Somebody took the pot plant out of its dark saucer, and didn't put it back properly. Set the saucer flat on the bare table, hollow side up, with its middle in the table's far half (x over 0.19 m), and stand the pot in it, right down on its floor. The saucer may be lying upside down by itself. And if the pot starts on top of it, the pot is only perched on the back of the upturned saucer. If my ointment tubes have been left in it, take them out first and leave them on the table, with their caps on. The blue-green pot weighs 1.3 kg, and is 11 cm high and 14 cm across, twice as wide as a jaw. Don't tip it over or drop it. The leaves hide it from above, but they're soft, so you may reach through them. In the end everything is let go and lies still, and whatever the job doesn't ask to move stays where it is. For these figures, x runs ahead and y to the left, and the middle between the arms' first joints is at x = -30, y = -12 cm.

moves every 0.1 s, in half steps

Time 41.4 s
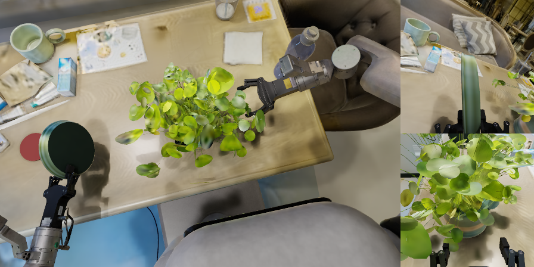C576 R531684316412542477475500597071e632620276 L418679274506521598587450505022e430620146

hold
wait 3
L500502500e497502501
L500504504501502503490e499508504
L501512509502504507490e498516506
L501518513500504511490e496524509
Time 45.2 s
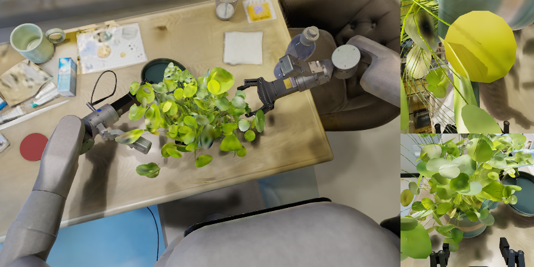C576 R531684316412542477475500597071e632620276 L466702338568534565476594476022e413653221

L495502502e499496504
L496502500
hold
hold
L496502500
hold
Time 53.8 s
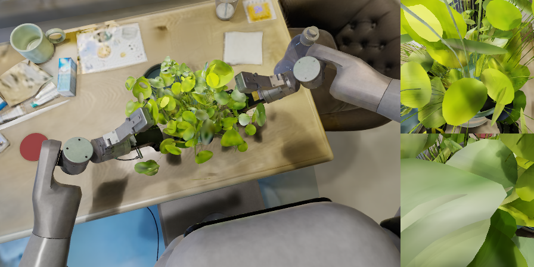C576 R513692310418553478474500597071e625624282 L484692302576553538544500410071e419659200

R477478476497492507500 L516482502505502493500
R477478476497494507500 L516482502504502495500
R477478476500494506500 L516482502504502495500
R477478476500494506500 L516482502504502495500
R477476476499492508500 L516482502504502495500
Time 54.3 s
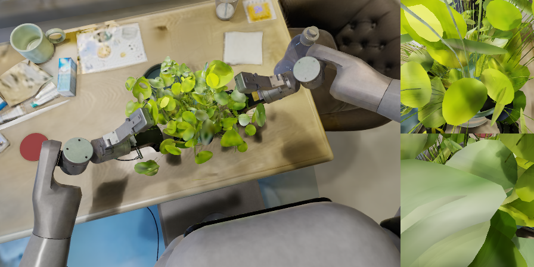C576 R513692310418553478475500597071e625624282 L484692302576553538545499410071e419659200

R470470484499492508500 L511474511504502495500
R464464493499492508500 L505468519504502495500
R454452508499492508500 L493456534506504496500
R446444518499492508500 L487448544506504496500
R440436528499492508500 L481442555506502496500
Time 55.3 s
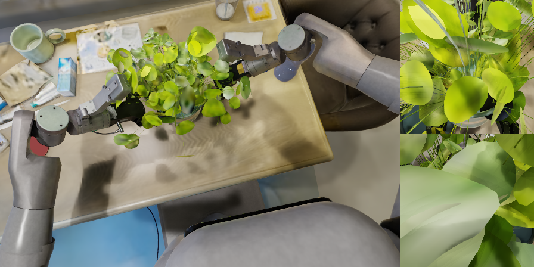C576 R502683325418553478475500597071e614625291 L473683317576553537544499410071e414654214

R457482500500492506500 L500490528506502496500e492488527
R457482500500492506500 L500490528506502496500e488484525
R459480495499492508500 L502488522503504497500
R459482495499492508500 L504488523503504497500
R458482499499492508500 L503488525504504495500
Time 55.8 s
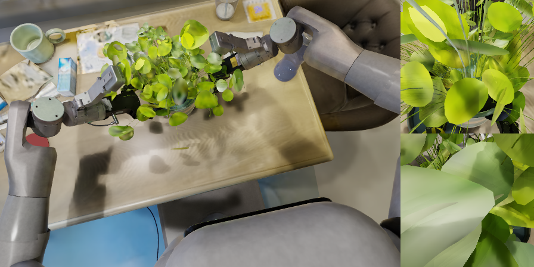C576 R498685331418553478475500597071e608627294 L469684322576553537544499410071e412652219

R457482500499492508500 L502488529506502496500
R457482500499492508500 L502488529506502496500e494486526
R455482500499492508500 L502488529504502495500e492482527
R453480499499492508500 L500486528504504495500
R457478494502492507500 L504484523506504496500
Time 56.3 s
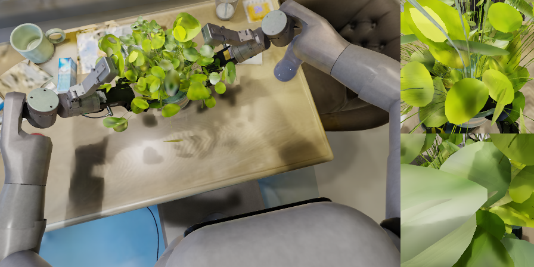C576 R494686336418553478474501597071e601628297 L465686328576553537544500410071e411649225

R458480497502492507500 L507486526506502496500
R458482499499492508500 L506486528504502495500
R455482500499492508500 L503486531504502495500e498484532
R454482502499492508500 L503486531506502496500e497480531
R451482500499492508500 L500486532506504496500
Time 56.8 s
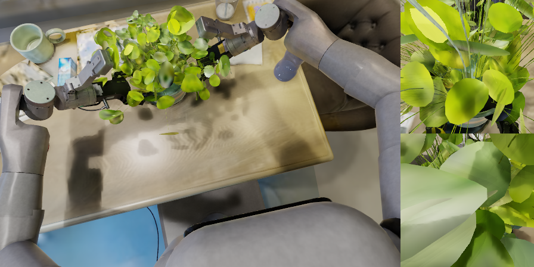C576 R490688342418553478474501597071e594629299 L461687333576553538545500410071e411647230

R451482500500494506500 L500486532506504496500
R457480496500494506500 L507484526506502496500
R461486489499492508500 L513490522506502496500
R465496486501492509500 L516498519504502495500e501490520
R468504483500492506500 L518504514504502495500e501490515
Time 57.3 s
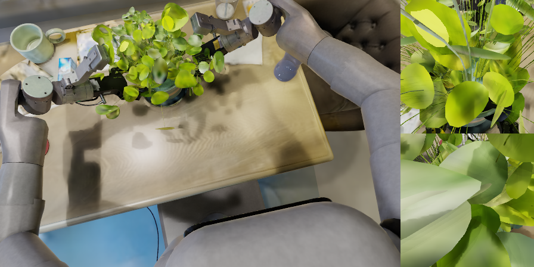C576 R488690346418553479475500597071e587630300 L459690337576553538545500411071e412646234

R468506477500492506500 L518506509504504495500
R468504477499492508500 L519504507506504496500
R476504480500494506500 L519500507504502495500
R479502481499494504500 L517498507
R484502485499496504500 L512500507503500497500
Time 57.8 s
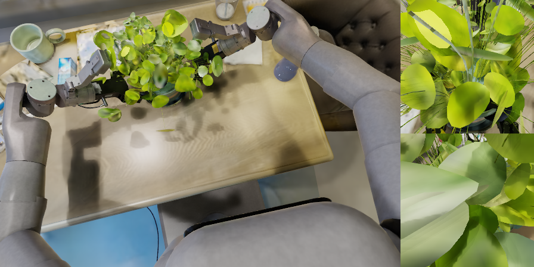C576 R487695346418553478474500597071e584631300 L458695337576553538545500411071e413646235

R491504490499496502500 L507502505e494490504
R498506493500498500500 L499504502500500500500e490486503
R503506497501498498500 L490508498499500504500
R514500501500500500500 L481502495
R524496505 L471498491499496502500
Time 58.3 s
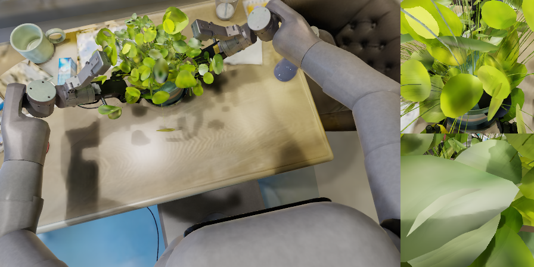C576 R489696346418553478474500597071e585631300 L457696337576553538545500411071e411644234

R523496507500502500500 L475498492
R542470519498506506500 L455472484504494495500
R566442528497508514500 L431444473507492488500
R588434539498510516500 L409436469507490488500
R589434537498510516500e566472491 L413438470507490488500
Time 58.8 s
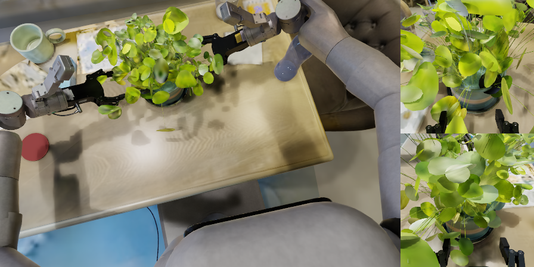C576 R501686351413546481479500598071e595629298 L444686332577546544550500413071e406641227

R552464520499506508500e538478496 L449466482505494493500e478474474
R522492509 L481492495e488484491
R499498497 L499504497
hold
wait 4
R494498498
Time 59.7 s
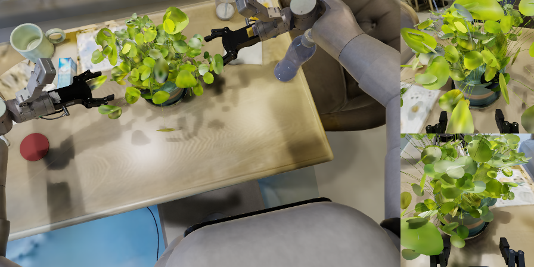C576 R507682353411542483481500598071e599627298 L438682330578542547552500414071e403638224

R489496496
R486496497
R486496497
R486496499
R484496496
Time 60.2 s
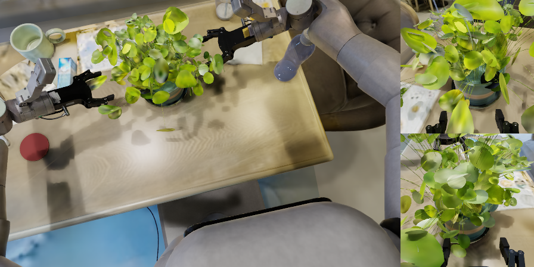C576 R504681352411542483481500598071e599627298 L438682330578542547552500414071e403638224

R484496496
R483496495
R482496497
R483496495
R488490498
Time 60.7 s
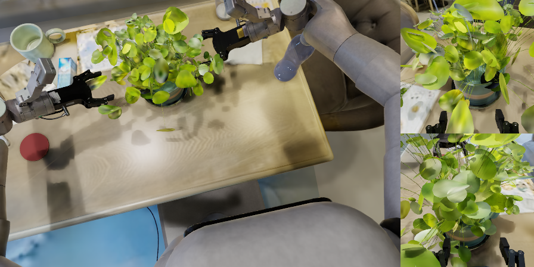C576 R501680351411542483481500598071e599626299 L438682330578542547552500414071e403638224

R490484498
R507458505502502488500e522456509
R524436509505502476500e535432509
R521446512506500485500
R507474509
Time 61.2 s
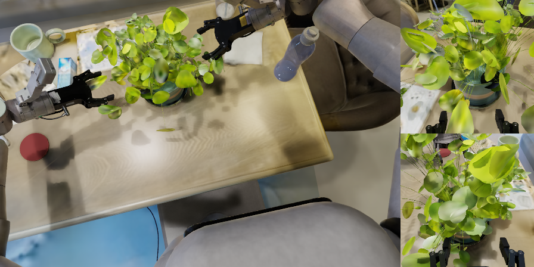C576 R503671352416552484481500598071e603618300 L438682330578542547552500414071e403638224

hold
hold
hold
hold
hold
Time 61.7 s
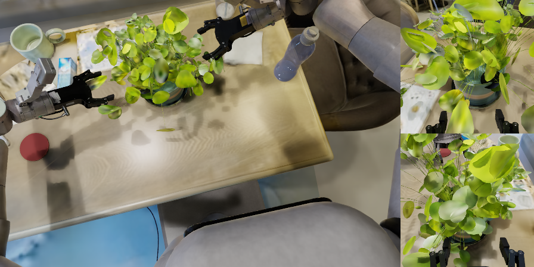C576 R503671352416552484481500598071e603618300 L438682330578542547552500414071e403638224

hold
hold
hold
hold
hold
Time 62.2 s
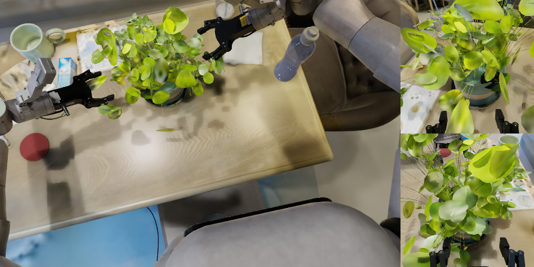C576 R503671352416552484481500598071e603618300 L438682330578542547552500414071e403638224

hold
hold
hold
hold
hold
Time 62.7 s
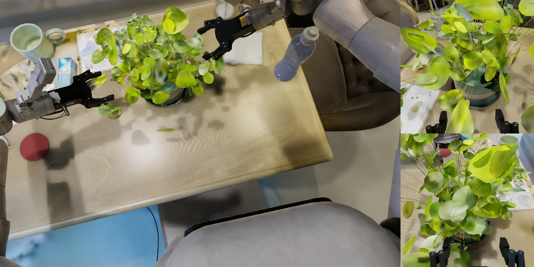C576 R503671352416552484481500598071e603618300 L438682330578542547552500414071e403638224

done
